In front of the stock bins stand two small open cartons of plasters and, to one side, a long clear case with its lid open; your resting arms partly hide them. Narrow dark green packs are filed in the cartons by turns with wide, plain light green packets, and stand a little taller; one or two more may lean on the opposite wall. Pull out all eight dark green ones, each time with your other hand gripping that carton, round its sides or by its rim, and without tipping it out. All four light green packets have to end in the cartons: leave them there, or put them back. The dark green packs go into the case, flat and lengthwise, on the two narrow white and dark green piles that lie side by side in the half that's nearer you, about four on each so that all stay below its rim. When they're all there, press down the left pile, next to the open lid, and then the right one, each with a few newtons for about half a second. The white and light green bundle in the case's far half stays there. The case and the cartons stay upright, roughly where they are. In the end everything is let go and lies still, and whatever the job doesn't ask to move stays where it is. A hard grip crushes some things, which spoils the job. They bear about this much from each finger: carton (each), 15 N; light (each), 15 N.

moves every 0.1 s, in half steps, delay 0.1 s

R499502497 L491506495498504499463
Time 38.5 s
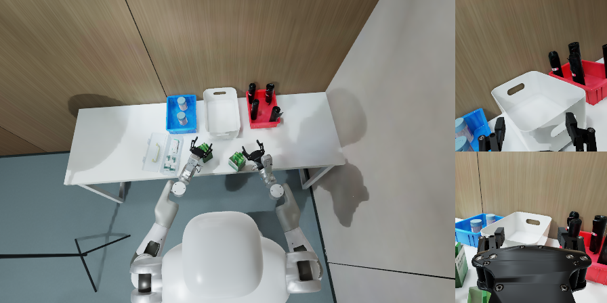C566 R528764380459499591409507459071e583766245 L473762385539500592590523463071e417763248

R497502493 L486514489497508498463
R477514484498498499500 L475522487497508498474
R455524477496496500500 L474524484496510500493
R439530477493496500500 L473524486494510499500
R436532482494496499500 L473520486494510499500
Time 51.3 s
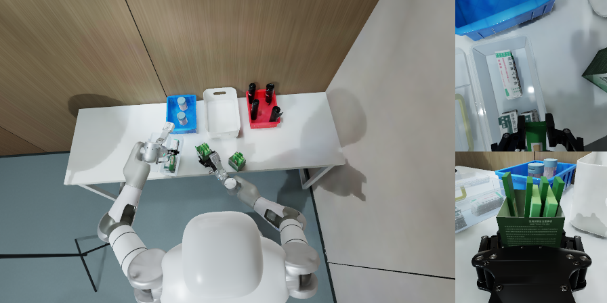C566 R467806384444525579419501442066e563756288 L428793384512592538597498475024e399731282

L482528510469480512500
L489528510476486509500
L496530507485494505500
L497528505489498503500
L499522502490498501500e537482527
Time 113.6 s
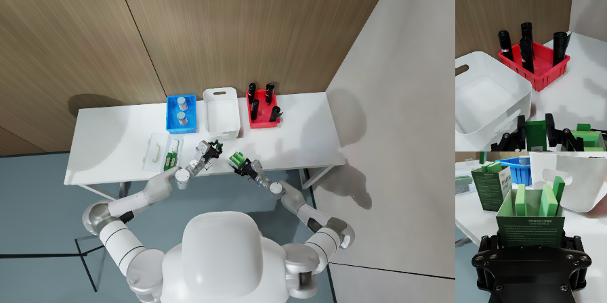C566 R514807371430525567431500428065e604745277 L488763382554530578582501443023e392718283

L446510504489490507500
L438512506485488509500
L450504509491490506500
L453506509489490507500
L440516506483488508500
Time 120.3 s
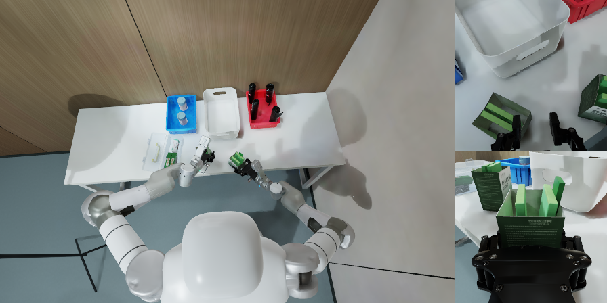C566 R514807371430525567431500428065e604745277 L482780378532562571591501458034e397712290

L563506485521514489500
L559508487522514487500
L557508491522514487500
L554512493519514488500
L554512493520514486500e521546496
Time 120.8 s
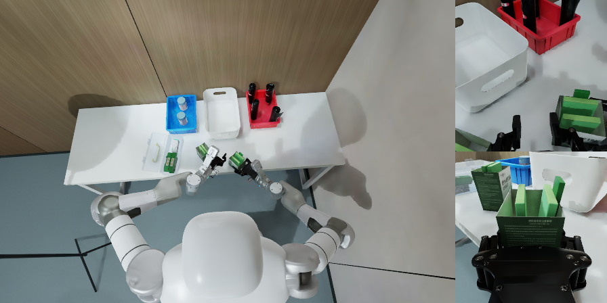C566 R514807371430525567431500428065e604745277 L496779376546544577585501448034e400718290

L547514496520512486500e524550496
L544518497518512485500
L542516500517512487500
L539520501515510488500
L540522503516510486500
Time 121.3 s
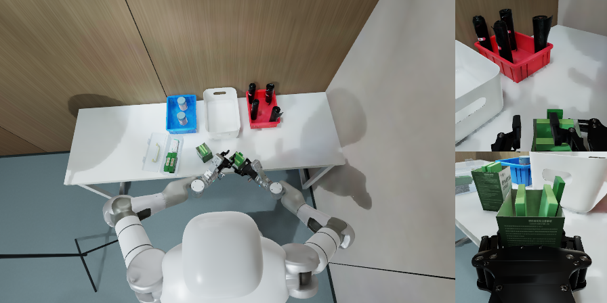C566 R514807371430525567431500428065e604745277 L508781376560522577579501438034e406728291

L539526505515510488500
L534528506511508490500
L527522505509506494500
L517514503505504496500
L511512505
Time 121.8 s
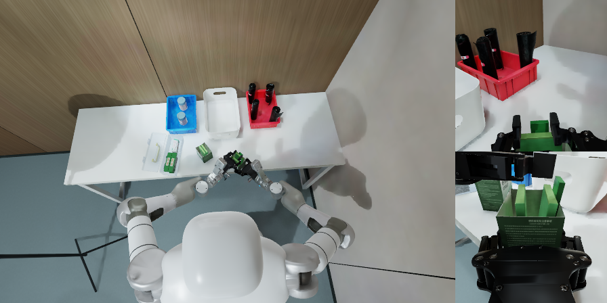C566 R514807371430525567431500428065e604745277 L517785377568507573573502432034e417737291

L509512508
L510512506
L510512506
L507512507
L507510507
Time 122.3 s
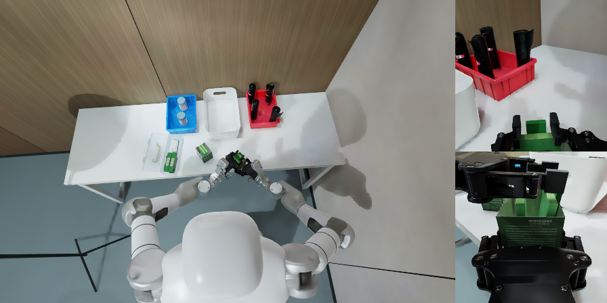C566 R514807371430525567431500428065e604745277 L519788379568507573573502432034e420739292

L504506505
L503502502
hold
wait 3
L500500500500500500492
L500500500501500498492
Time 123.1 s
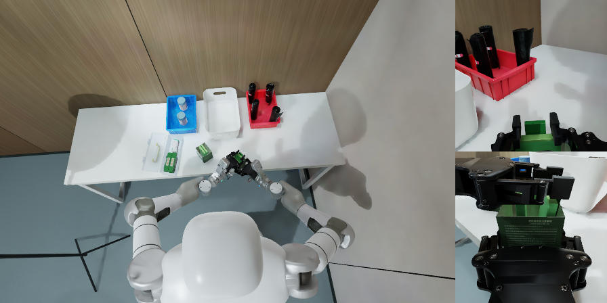C566 R514807371430525567431500428065e604745277 L520789379568507573573501432032e422739292

L500500500501500498484
L500500500500500500484
L503468502500500500486
L504436505500500500492
L503400511503500499492
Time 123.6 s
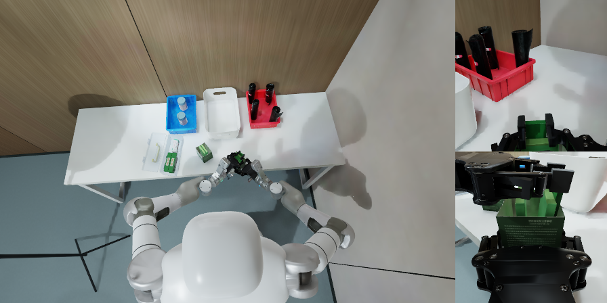C566 R514807371430525567431500428065e604745277 L521784379568508573573501432023e419736293

L503384511503500499492
L504378512
L504380512
L502426508e481482500
L500470504e491502495
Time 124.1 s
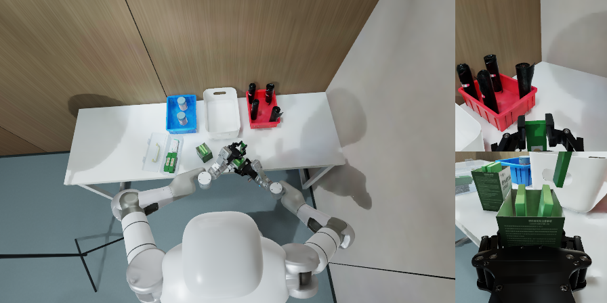C566 R514807371430525567431500428065e604745277 L522760381568507573573501432023e412726296

hold
hold
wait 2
R500500500500500500514 L470498503495498504508
R500500500500500500506 L440496506491494506500
R506500494500500500505 L421492510493490507500
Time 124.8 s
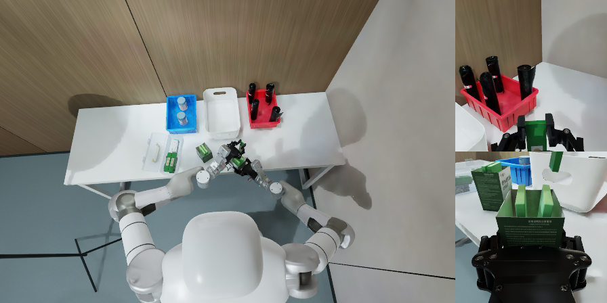C566 R514807371430525567431500428070e604745276 L517758381566511574574501433023e408725294

R511500490 L422496509493490507500
R512502488 L432498508491492506500
R510502487 L432500508490492508500
R511500486 L429504508490492508500
R513502487 L432504508490492508500e466492472
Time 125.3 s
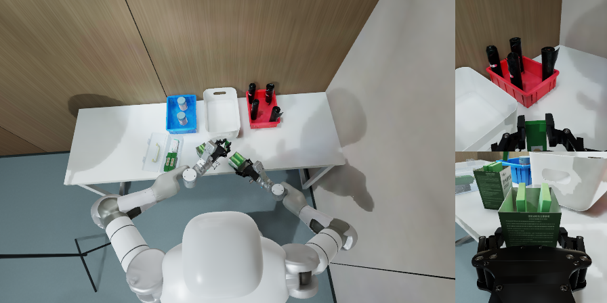C566 R517806368430525567431501428071e606744275 L499760383560522577579501439024e397719288

R513502487 L432506508490490508500e468494471
R512502484 L429512506488488509500
R511502486 L439512505489490507500
R511504486 L439506507489490507500
R512502484 L433514506488488509500
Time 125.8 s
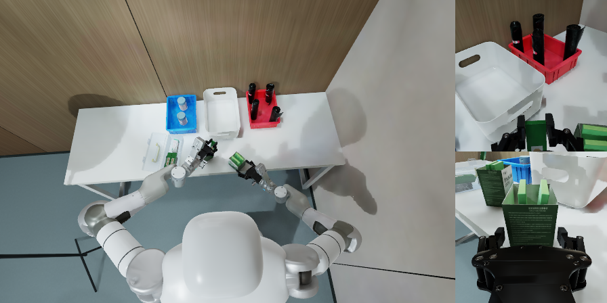C566 R520806366430525567431501428071e608743273 L484763384552534579584500445024e391716282

R510504487 L444508508490490508500
R510504487 L445512506489490507500
R512502484 L438514506486488508500
R516502482 L428518507482486510500
R510502487 L454508507489492507500
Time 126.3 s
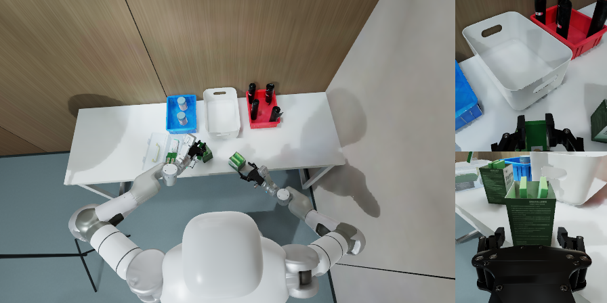C566 R523806363430525567431501428071e611741271 L468768385541548578589500453024e387713279

R509502489 L452508510490490505500e494500491
R511500486 L439520507483488508500e495502492
R509502489 L455514505490490505500
R509502489 L459514506488490504500
R510498487 L447524503480488506500
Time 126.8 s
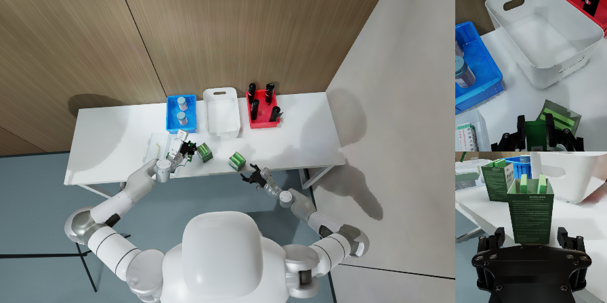C566 R525806360430525567431501428071e613739269 L455773385531561573592500462024e385711277

R514496485 L435522510479484508500
R511496486 L437520511480484509500
R510494487 L444522508479486508500
R510494487 L446522507480486506500
R512492488 L450522509480486506500
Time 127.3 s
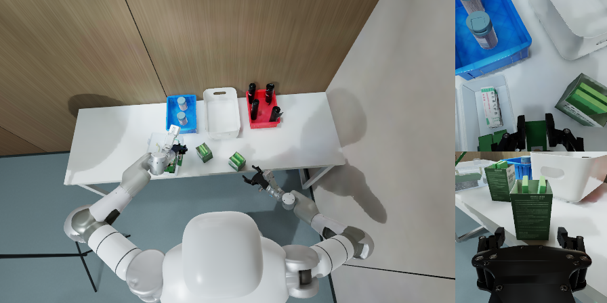C566 R528804357430525567431501428071e615737267 L441779386518575564596500473024e386710279

R511492490 L451524508478486505500
R511490490 L448530508474486505500
R509488489 L444536508469484505500
R506492494 L465522507481488505500
R505492496 L475516506486494503500
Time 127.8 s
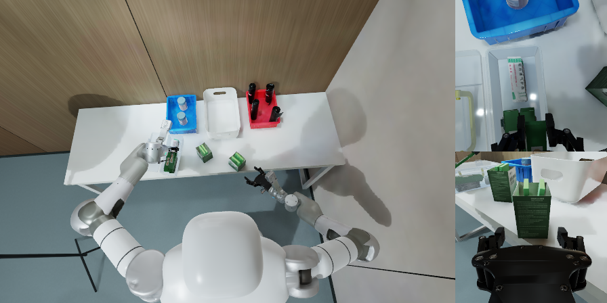C566 R530802355430526567431501428071e618734266 L427788387506589545599500487024e393709287

R506490494 L476524502482496503500
R509488494 L467536504475496503500
R508488495 L475538503473498502500
R508490495 L476532504476498504500
R504494498 L488518504489500503500
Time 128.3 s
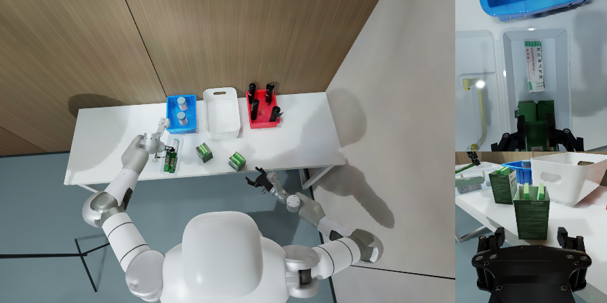C566 R532799353430525567431501428071e620732264 L420796387504597525599499489024e401709294

R502496497 L495514504496500502500
R502494497 L495520501496500502500e519492514
R504494498 L500524500e519492514
R504494498 L498516503
R504496498 L499514502
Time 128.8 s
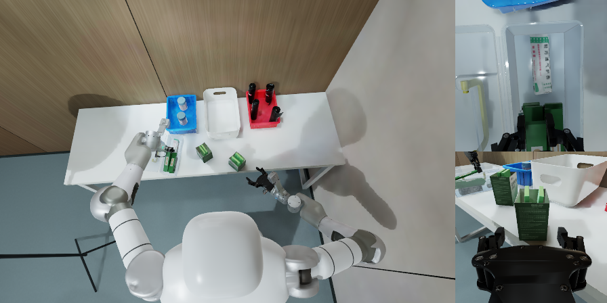C566 R532797353430525567431501428071e621730264 L419801387502597523599500489024e406709298

R504496498 L500516500
R503496499 L500518500
R503496499 L500518500
L500512500
L501506498e506492506
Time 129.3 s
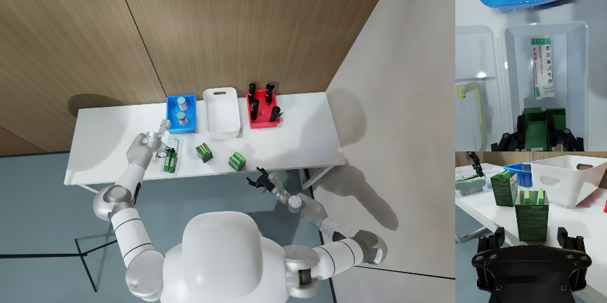C566 R533796352430525567431501428071e621729263 L419804388503597523599500489024e408710299

Le504490505
hold
hold
hold
hold
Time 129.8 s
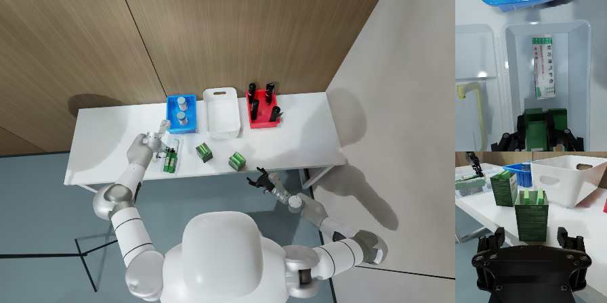C566 R533796352430525567431500428071e621729263 L419804388502597523599500489024e408709299

hold
hold
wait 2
L502498501500500500514
L503496499500500500510
L502482501500500500506
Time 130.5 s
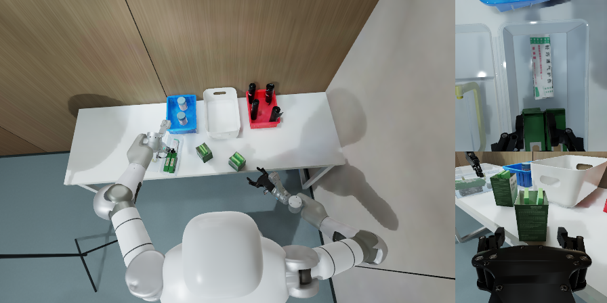C566 R533796352430525567431500428071e621729263 L419804387502597523599500489034e408709299

L499468502
L497474505
L496490502
hold
hold
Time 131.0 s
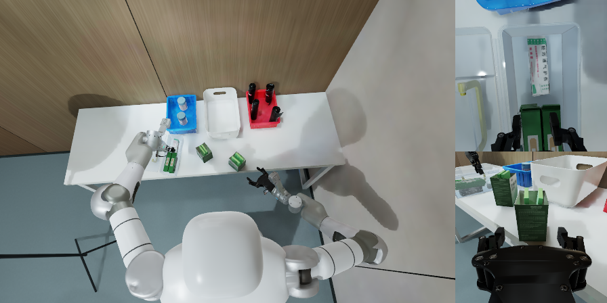C566 R533796352430525567431500428071e621729263 L420800387502597523599500489034e406707298

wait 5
L498500480500500500492
L493500461498500499492
L489506449496500500484
L490512452497500501484
L493514458498502499486
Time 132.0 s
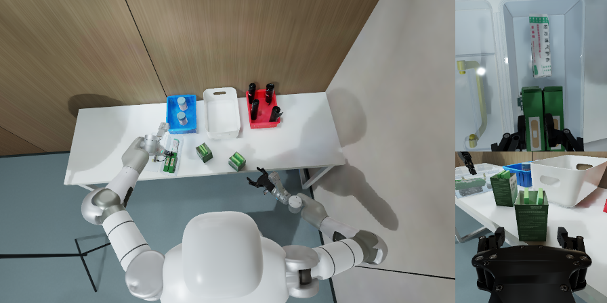C566 R533796352430525567431500428071e621729263 L418801380502598521599500489019e400706294

L493512465497502498489e481486486
L496514476497500501492e491486495
L494514487
L496512491
L497514493
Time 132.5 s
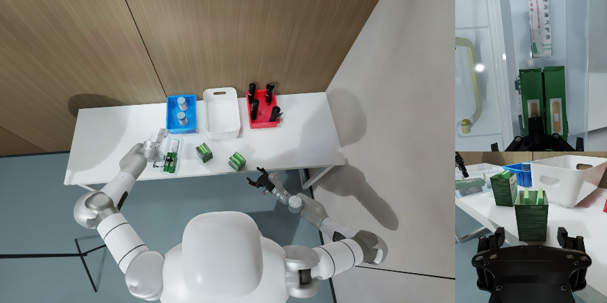C566 R533796352430525567431500428071e621729263 L417804373503598520599500489000e396705291

L499516497
L499518497
L501518498
L499518497e509496508
L499512497e507494507
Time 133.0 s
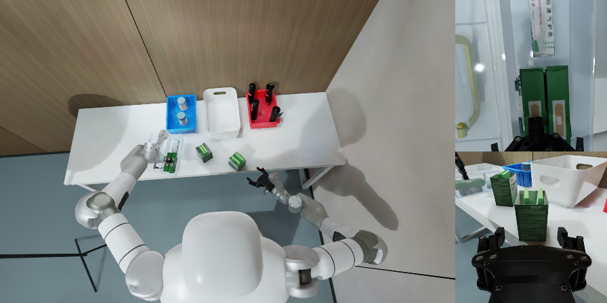C566 R533796352430525567431500428071e621729263 L417807373503598520599499489000e396706291

L497506498
L499506497
L499506497
L498506496
L498506496
L498506496
L498506496
L499506495
L499506495
L498506496
L498506496
L499506495
L499506495
L499506495
L499506495
L499506495
L499506495
L499506495
L500494496
L503484495
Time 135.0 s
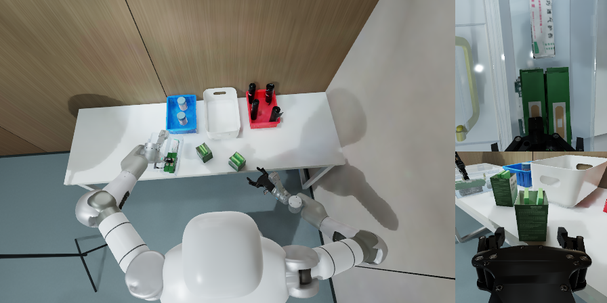C566 R533796352430525567431500428071e621729263 L417807373502598520599500489000e397705292

L509478496
L516474500
L525482501
L527490498
L519494500
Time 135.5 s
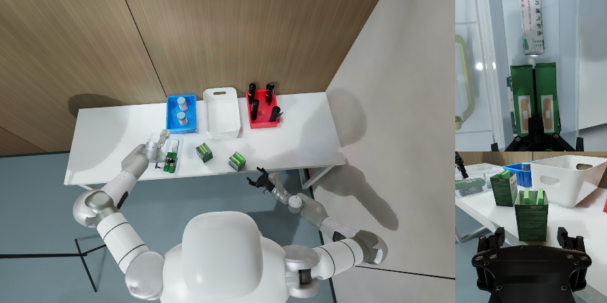C566 R533796352430525567431500428071e621729263 L421804372502598519599500489000e397703292

L515502502
L512508503e511494509
L510508499e509492508
L502506501
L502510504
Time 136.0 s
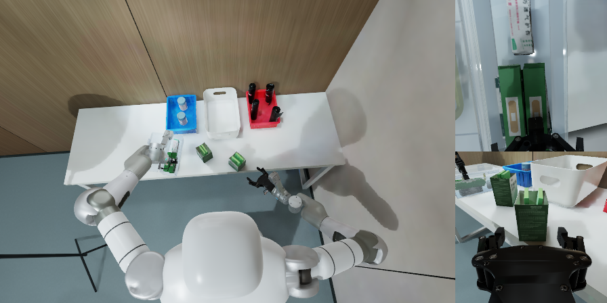C566 R533796352430525567431500428071e621729263 L423805372502598520599500489000e398702293

L502516501
L500516500
L500514500
L500508500
L499504497
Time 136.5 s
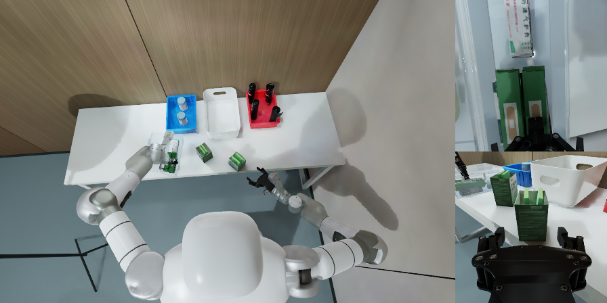C566 R533796352430525567431500428071e621729263 L424807372503598520599500489000e398703293

L499504497
L499504497
L499504497
L499504497
L499504497
L499504497
L499504497
L499504497
L499504497
L499504497
L499504497
L499504497
L499504497
L499504497
L499504497
L499504497
L499472497
L498440496503500499500
L493412493513500498500
L489402484518500497500
L486408473522498495500
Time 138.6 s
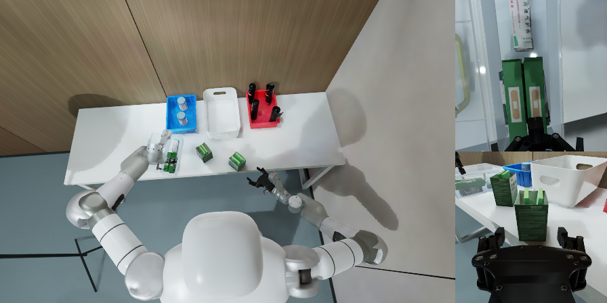C566 R533796352430525567431500428071e621729263 L422795369503597525599500488000e391698285

L485416467526498495500
L482428464530500497500
L484434465534500495500
L492460479521500496500
L497484493507498497500
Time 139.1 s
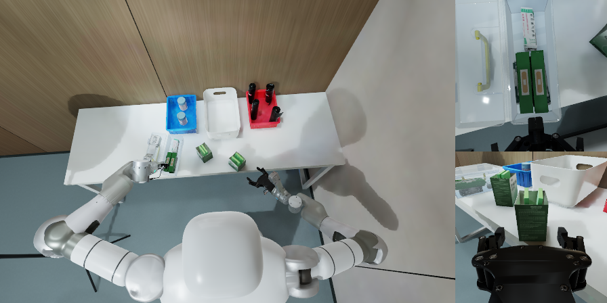C566 R533796352430525567431500428071e621729263 L419780361505589546599500489000e378693267

L501490505
L499492506
L500492504
L500492504
L500494504
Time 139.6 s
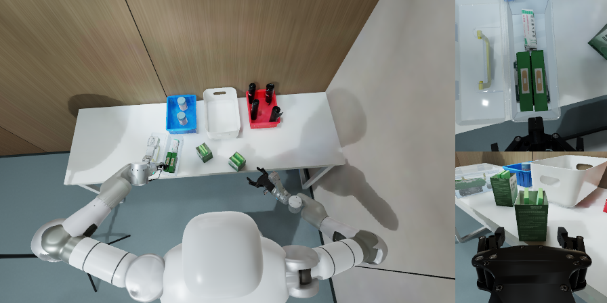C566 R533796352430525567431500428071e621729263 L419779361505588547599500489000e377693264

L501496503
hold
hold
L500500500500500500540
L500500500500500500540
L500500500500500500535
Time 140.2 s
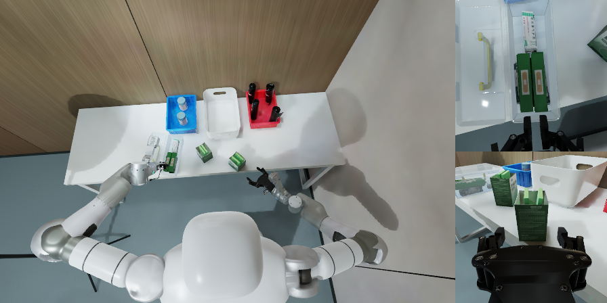C566 R533796352430525567431500428071e621729263 L419778361506588547599499489030e377693264

L500500500500500500515
L500500500500500500505
L500502500
L500502500
L500500500
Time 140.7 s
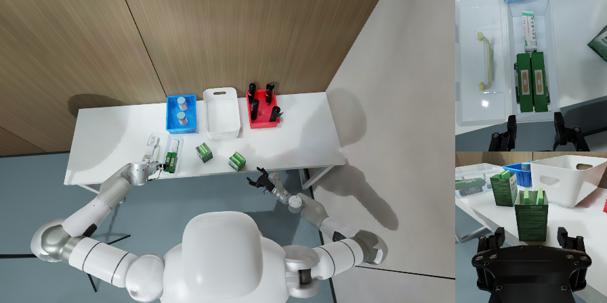C566 R533796352430525567431500428071e621729263 L419778361506588547599499489045e377693264

hold
hold
hold
hold
hold
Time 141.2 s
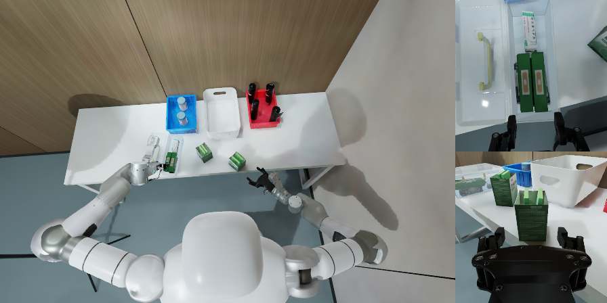C566 R533796352430525567431500428071e621729263 L419778361506588547599499489045e377693264

hold
hold
hold
hold
hold
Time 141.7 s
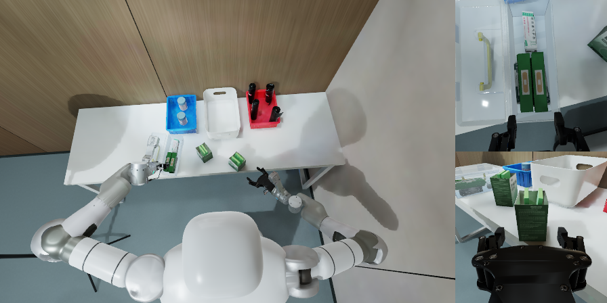C566 R533796352430525567431500428071e621729263 L419778361506588547599499489045e377693264

done
